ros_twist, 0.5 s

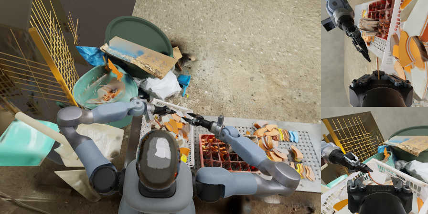R 469 -166 366, 51 84 -21, 69 -54 -49, 78. L 489 -100 365, 24 -81 -53, -13 51 -85, 4. Camera -152 0 1447, 53 0 -85, 3 -100 2

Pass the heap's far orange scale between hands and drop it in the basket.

right_twist: {linear: {x: 0.002, y: -0.005, z: -0.001}, angular: {x: 0.00, y: 0.00, z: -0.01}}
right_gripper: {position: 0.079}
left_twist: {linear: {x: 0.000, y: 0.000, z: 0.000}, angular: {x: 0.00, y: 0.00, z: 0.00}}
left_gripper: {position: 0.000}
